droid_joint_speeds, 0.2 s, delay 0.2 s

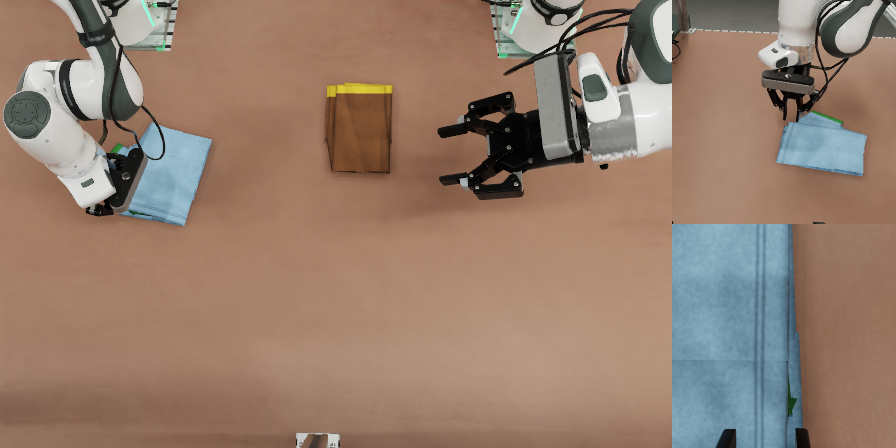R joints 36 16 -24 -136 10 150 -74, 496 -437 61, 0 -1 -100, 97 -24 0, 33. L joints -16 6 3 -107 -67 112 104, 565 172 425, -2 -88 -47, -100 2 1, 70. Camera 873 28 1040, -32 -1 -95, -2 100 0

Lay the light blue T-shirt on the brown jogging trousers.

[-0.05, 0.07, 0.06, 0.01, 0.05, 0.06, -0.04, 0.64, 0.00, 0.00, 0.00, 0.00, 0.00, 0.00, 0.00, 0.20]
